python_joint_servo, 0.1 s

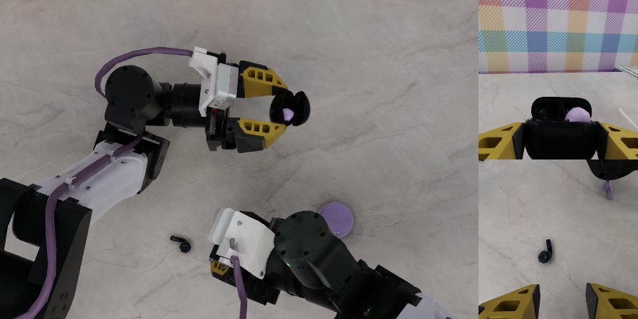R joints 43 96 38 20 -14 -14, 279 5 69, 40 69 -60, 88 -47 5, 35. L joints -26 150 96 68 74 -15, 438 -79 121, -16 -98 6, -99 16 4, 49. Camera 180 -3 780, 28 -3 -96, -10 -100 0
right.servo_j([0.742, 1.678, 0.659, 0.355, -0.242, -0.243])
right.gripper.move(0.035)
left.servo_j([-0.448, 2.619, 1.677, 1.191, 1.288, -0.268])
left.gripper.move(0.049)

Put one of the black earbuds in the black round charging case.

right.servo_j([0.772, 1.804, 0.662, 0.608, -0.250, -0.179])
right.gripper.move(0.036)
left.servo_j([-0.449, 2.611, 1.673, 1.199, 1.289, -0.264])
left.gripper.move(0.006)
